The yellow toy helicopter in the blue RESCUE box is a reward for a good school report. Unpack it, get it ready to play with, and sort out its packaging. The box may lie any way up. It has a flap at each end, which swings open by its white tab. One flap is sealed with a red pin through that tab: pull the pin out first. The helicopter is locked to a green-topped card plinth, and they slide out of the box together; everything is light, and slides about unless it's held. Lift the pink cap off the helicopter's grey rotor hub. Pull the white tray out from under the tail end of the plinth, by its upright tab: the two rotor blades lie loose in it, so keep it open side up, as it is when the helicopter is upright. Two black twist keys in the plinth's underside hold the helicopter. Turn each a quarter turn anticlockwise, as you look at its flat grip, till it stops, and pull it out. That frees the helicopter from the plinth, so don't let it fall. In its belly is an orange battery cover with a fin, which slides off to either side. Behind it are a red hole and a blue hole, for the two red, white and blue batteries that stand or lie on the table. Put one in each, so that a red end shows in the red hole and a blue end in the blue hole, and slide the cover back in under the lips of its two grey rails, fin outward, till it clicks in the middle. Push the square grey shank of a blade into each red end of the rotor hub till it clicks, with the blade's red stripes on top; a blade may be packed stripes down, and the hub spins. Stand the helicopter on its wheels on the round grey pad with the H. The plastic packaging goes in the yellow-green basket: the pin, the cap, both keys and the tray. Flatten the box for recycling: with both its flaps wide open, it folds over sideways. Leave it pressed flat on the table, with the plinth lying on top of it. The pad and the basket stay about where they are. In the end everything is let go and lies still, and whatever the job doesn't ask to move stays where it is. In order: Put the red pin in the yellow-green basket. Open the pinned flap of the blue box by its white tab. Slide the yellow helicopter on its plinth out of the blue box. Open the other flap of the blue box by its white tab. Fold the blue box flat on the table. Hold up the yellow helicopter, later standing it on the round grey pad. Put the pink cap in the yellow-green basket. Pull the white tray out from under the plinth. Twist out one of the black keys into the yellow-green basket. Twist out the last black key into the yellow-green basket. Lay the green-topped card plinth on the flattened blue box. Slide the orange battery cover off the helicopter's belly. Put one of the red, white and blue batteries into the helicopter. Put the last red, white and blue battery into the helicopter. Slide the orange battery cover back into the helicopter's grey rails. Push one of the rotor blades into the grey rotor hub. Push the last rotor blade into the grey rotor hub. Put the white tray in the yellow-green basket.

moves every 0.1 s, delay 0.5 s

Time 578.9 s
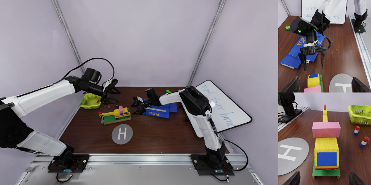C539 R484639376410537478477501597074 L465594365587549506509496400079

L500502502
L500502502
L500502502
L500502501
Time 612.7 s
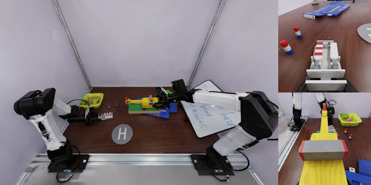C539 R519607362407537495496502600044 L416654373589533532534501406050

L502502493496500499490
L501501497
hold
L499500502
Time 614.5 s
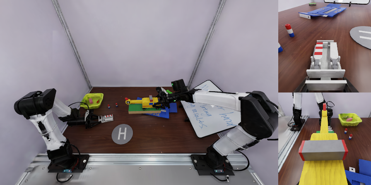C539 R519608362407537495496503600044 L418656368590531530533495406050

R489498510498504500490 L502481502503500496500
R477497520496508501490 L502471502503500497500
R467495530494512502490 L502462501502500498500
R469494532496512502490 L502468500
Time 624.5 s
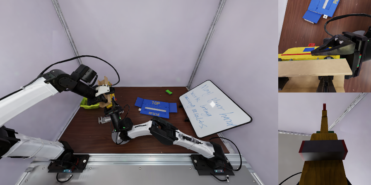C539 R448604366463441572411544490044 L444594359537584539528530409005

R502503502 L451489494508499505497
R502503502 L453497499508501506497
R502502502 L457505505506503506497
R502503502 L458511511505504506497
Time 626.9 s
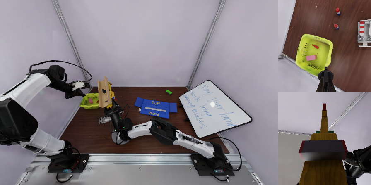C539 R448604366462441571411544489044 L395603384528584546537535414004

R500498500 L489516526496498504497
R500498500 L491521522494497505497
R500498499 L496523520494497506497
R500498499 L498528524492496507497
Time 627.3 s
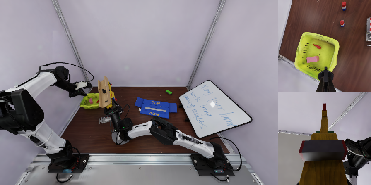C539 R448604366462441571411544489044 L392610393528586542537530412004

R500498500 L500523519493497506497
R500498500 L504526514493495507497
R500498500 L506526509493494508497
L510530508492494508497
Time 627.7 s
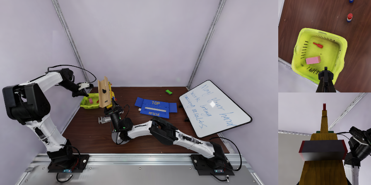C539 R448604366462441571411544489044 L389618401526589536537525411004

L508527505492495506497
L504530502493495505497
L501526501495495505497
L501524500497495505497
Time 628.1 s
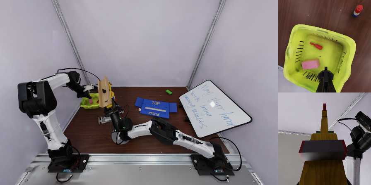C539 R448604366462441571411544489044 L390628405523593530537520409004

L502522500496496504497
L502521500497497503497
L500517500498498503497
L500515499498498502497
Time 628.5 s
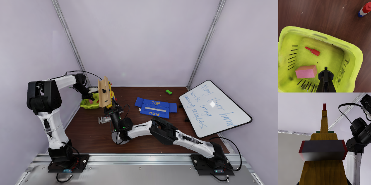C539 R448604366463441571411544489044 L393637408517595525538517409005

L500514499497498502497
L501514499497498502497
L501514498497498502497
L501514497497499502497
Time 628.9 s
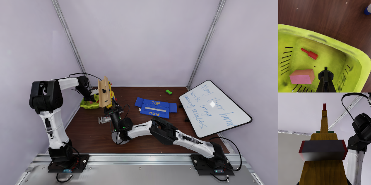C539 R448604366463441571411544489044 L394642409515596524540517410005

L501511497497499502497
L501508497497499502497
L501506497497499502497
L501505496497499502497
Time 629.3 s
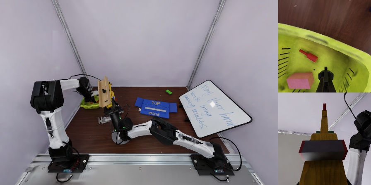C539 R448604366463441571411544489044 L394646409515596525540517410004

L501505495497499502497
L501505495497499502497
L501505495497499502497
L500504496497499501497
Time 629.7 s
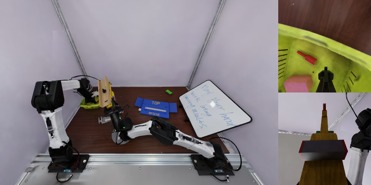C539 R448604366463441571411544489044 L394648410515596525540517410004

L499502496
L499501497
L499499497
L499499498
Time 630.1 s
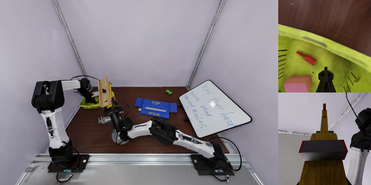C539 R448604366463441571411544489044 L394648410514596525540518410004

hold
hold
L500498501
L500498501
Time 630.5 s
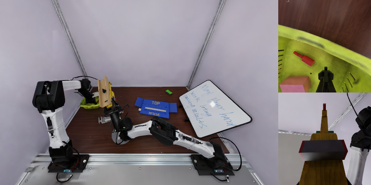C539 R448604366463441571411544489044 L394649409513596523541516410004

L499498502
L500498502
L500498502
L500498502501500500521
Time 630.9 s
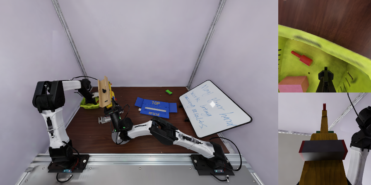C539 R448604366463441571411544489044 L394649408513597522541515410004

L500498502501500500521
L500498502501500500518
L499498502
L500498502
L500498502
L499480499
L497463496
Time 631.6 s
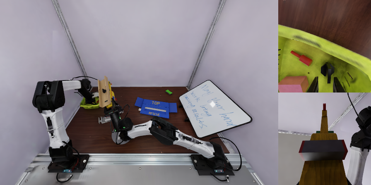C539 R448604366463441571411544489044 L394649408513597522541515410023

L496449483504506500500
L496441469507511500500
L497439452511518500500
L498443442512523500500
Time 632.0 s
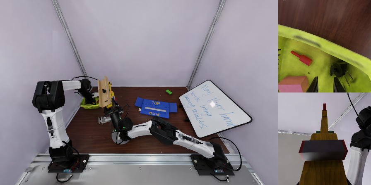C539 R448604366463441571411544489044 L394649408513597522541515410024

L503451438511527500505
L507456439511529501505
L514457442511531501505
L518457442510531502500
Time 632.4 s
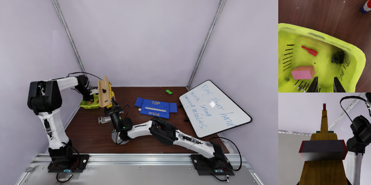C539 R448604366463441571411544489044 L393636406513596526537520409024

L526455447509531503500
L533456450508531504500
L542455458507531505500
L551450466508532506500
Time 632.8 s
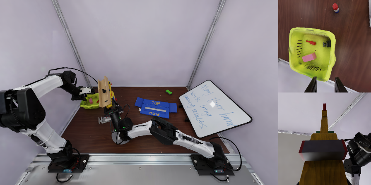C539 R448604366463441571411544489044 L392617390517591537519534408028

L559452476507532506500
L560456482505530507500
L556465490504528508500
L551473497503526509500
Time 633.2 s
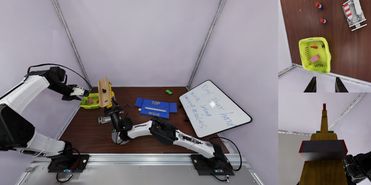C539 R448604366463441571411544489044 L398602376523587543494545411029

L543484501503523509500
L535489503503520508500
L523495501503515507500
L515505504502510506500
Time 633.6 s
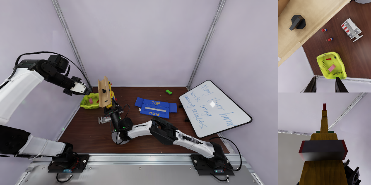C539 R448604366463441571411544489044 L415585370532584545468554422029

L511513505501507505500
L510517507501505504500
L509519509500503503500
L508518511501503502500
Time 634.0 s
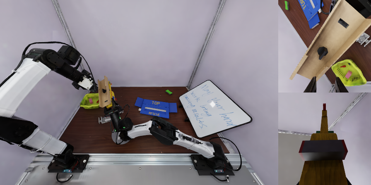C539 R448604366463441571411544489044 L432576371538583540447555436029

L508514511502502501500
L508514511502502501500
L508513510502502501500
L508512509502502501500
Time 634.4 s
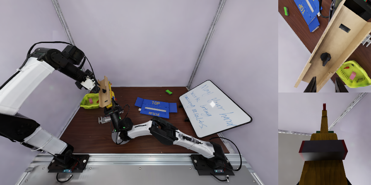C539 R448604366463441571411544489044 L436577371538584538440554441029

L507511508
L506509507
L504507506
L503506505
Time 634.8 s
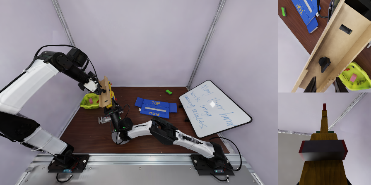C539 R448604366463441571411544489044 L437580372538585537439553441029

L503507504
L503506503
L502503502
L501500502
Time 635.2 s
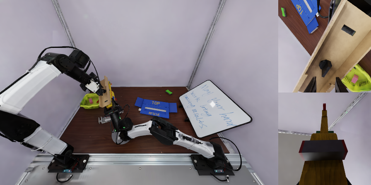C539 R448604366463441571411544489044 L439582373538584537439553442029

hold
hold
hold
hold
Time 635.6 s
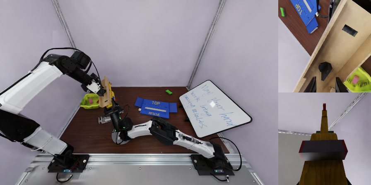C539 R448604366463441571411544489044 L439584374538585537438553442029

L501505501
L503509503500500499500
L505513504
L506512505502501498500
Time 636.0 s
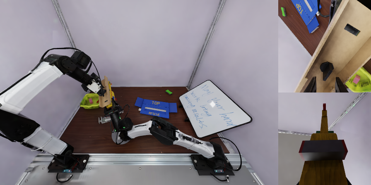C539 R448604366463441571411544489044 L439583374538584538438554443029

L505504504503500498500
L503498502503500498500
R502497499 L502495500502500498500
R502497499 L502495499
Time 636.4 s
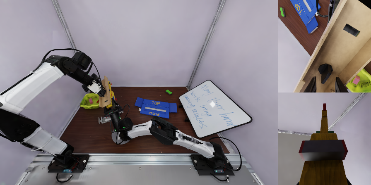C539 R448604366463441571411544489044 L440586375538585537438553442029

R502497499 L502495499502500498471
R502497498 L502495499502500498471
R502498499 L501496498501500499483
R502498499 L500498496
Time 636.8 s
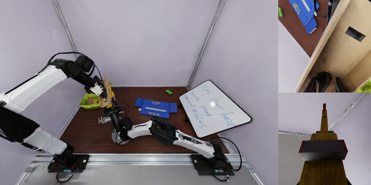C539 R448604366462442572411545490044 L441589376538585537437553443029

R502498499 L500499497
L499499497
L499500497
L499500498
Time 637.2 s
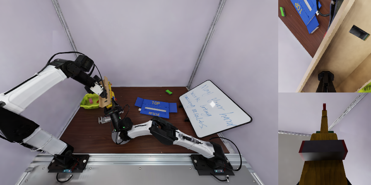C539 R448604366462442572411545489044 L441588377539584539438555444005

L499500498492486493497
L499500498486473486497
L499500498480461480497
L499500499477454477497
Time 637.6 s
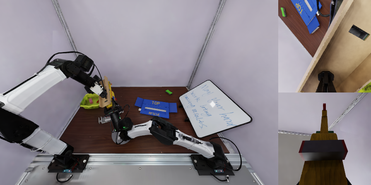C539 R448604366462441571411544489044 L441588376539583539438555445005

L500500499476451475497
L500499500476449474497
L500499500476448474497
L500499500476448474497
L500499501482461480497
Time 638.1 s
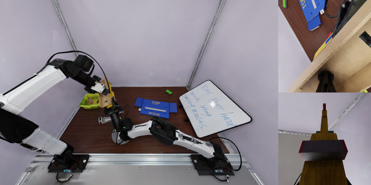C539 R448604366462441571411544489044 L440588377539583539457554427005

L500498501489475487497
L499496500495487493497
L498493499498493496497
L497491498499496497497
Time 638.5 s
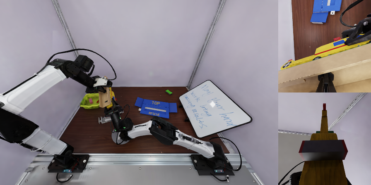C539 R448604366462440571411544489044 L439589377539584539500542409005

L496488497500497498497
L494485496
L493482495
L491479495
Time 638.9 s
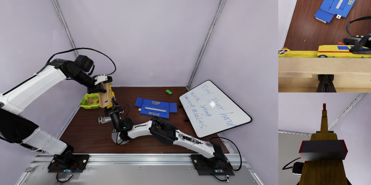C539 R448604366462440571411544489044 L438589376539584539533526409005

L490477493
L492480495
R499502502 L494485497
R499502502 L497490499
